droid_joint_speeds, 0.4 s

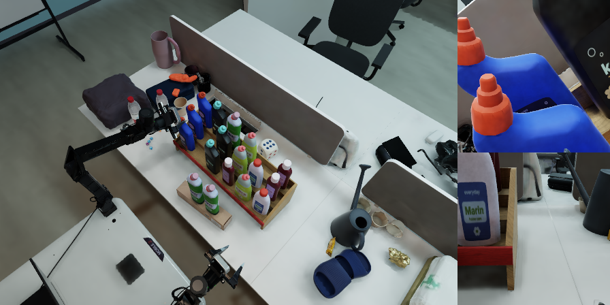R joints 1 3 0 3 2 -1, 249 -309 175, 100 -3 -3, -3 -100 2, 88. L joints -1 84 70 3 6 37, 494 276 318, 97 -13 -22, -24 -79 -56, 56. Camera 46 -476 1364, 37 37 -85, 71 -70 1

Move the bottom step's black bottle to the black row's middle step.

[0.00, 0.00, 0.00, 0.00, 0.00, 0.00, 0.00, 0.00, 0.00, 0.00, 0.00, 0.01, 0.00, 0.35]
